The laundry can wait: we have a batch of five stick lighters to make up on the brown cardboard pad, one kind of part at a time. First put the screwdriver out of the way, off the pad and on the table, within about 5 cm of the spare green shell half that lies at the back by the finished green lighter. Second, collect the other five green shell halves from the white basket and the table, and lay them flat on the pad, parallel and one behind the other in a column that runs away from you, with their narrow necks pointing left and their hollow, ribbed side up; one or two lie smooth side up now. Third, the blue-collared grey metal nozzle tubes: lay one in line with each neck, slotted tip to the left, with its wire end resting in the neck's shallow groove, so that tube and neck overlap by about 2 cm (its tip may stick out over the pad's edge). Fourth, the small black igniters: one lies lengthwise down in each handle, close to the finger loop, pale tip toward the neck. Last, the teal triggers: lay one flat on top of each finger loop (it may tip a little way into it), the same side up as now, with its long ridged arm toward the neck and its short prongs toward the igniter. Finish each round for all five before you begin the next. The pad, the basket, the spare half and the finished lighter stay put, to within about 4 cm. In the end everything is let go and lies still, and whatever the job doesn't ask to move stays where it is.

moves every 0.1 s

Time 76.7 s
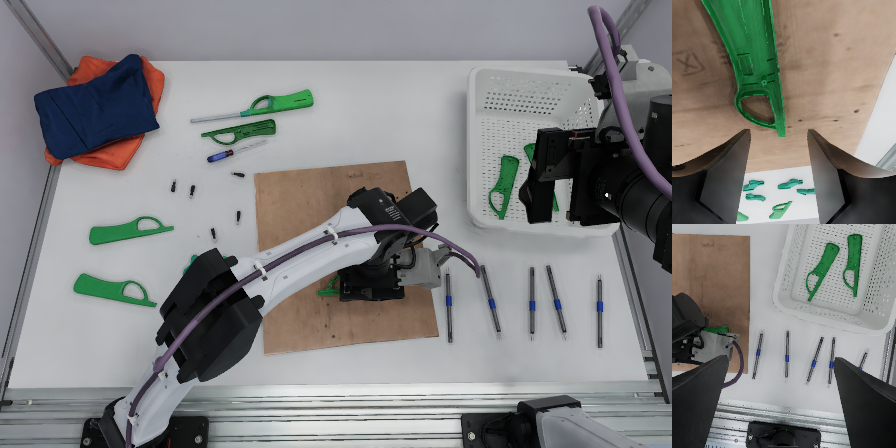C566 R570630321492570571599500511090 L504708311502600491499491400043

L449475508506515493500
L443481508506516493504
L437485507505517494500
L431487507505517494506
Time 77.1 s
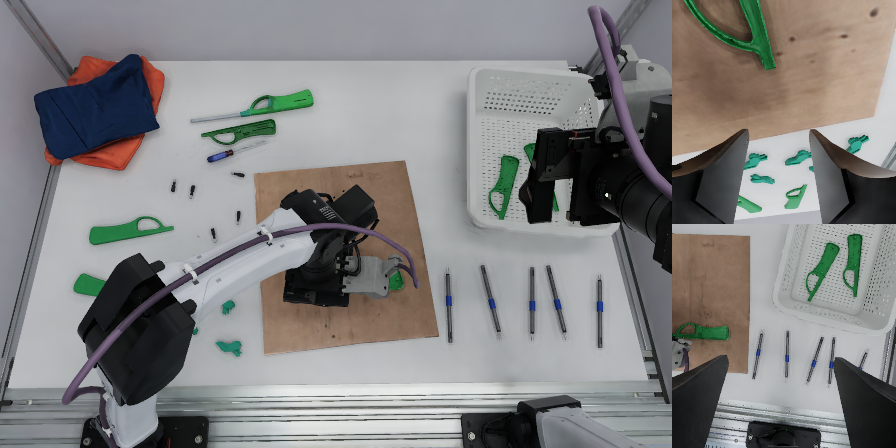C566 R570630321492570571599500511090 L483706310502600491486491401047

L430488508505516494500
L428489508505514494505
L428491507505513495500
L427493506504510496505
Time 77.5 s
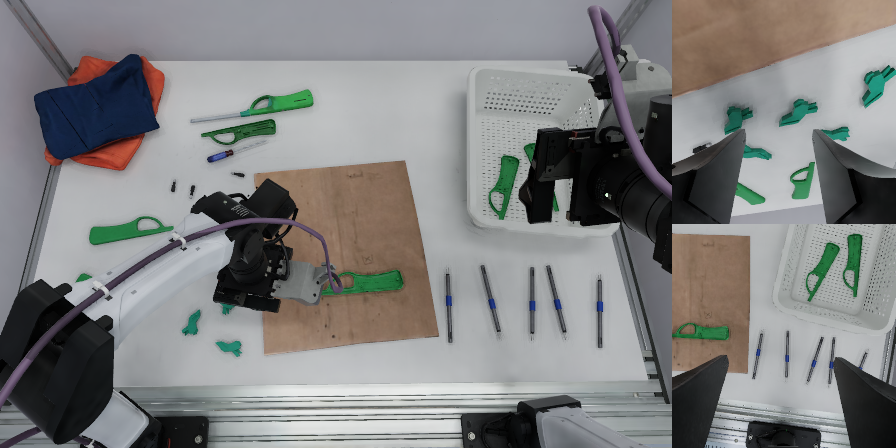C566 R570630321492570571599500511090 L458705310505600491478492403052

L426494504504508497500
L426495503504505497500
L425495502503503497500
L426496501503500497500
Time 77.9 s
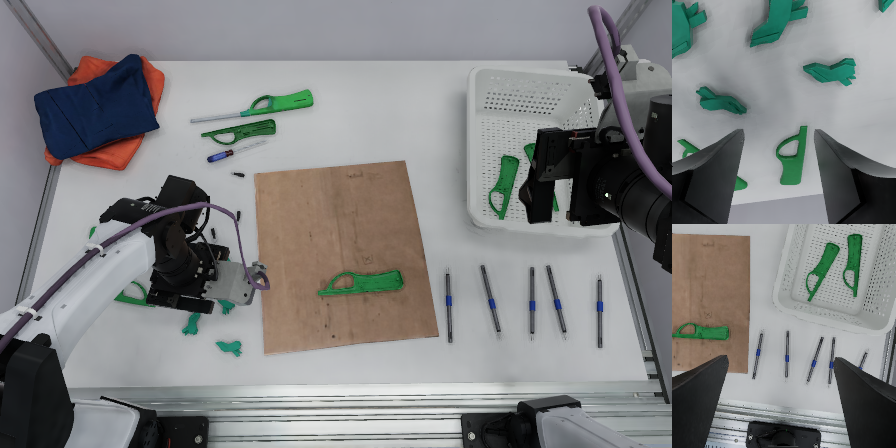C566 R570630321492570571599500511090 L432705310507599493481495402054

L427497501502499497500
L434500500502499498500
L440501500502500498500
L452505500501502498500
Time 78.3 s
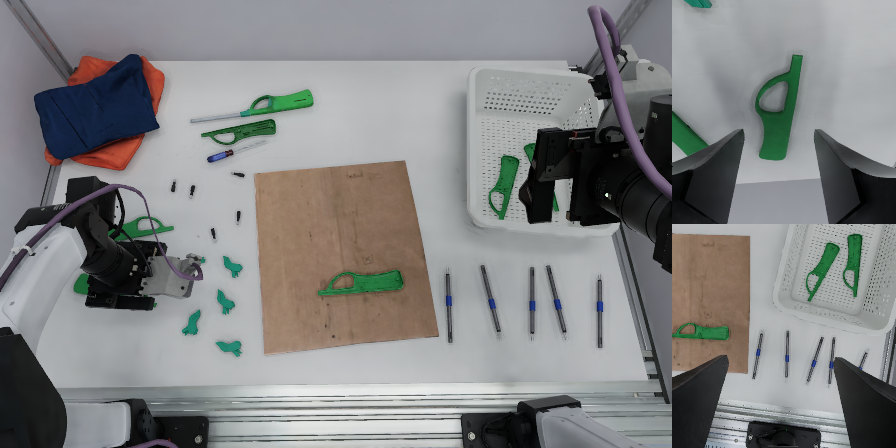C566 R570630321492570571599500511090 L409706309510599496490497401054

L460509502501503498500
L476513505500504498500
L487513508500504499500
L497508508501504499500
